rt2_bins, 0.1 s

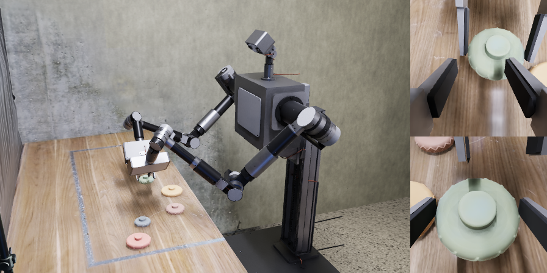R 632 2 81, 3 71 -71, 100 -5 0, 65. L 648 42 108, 5 -69 -72, -100 -7 0, 38. Base. Head 0 46. Camera 938 1592 849, -32 -88 -34, -94 34 0

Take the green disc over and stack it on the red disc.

0 128 128 128 128 128 128 181 126 125 129 127 128 127 140 128 128 128 128 128
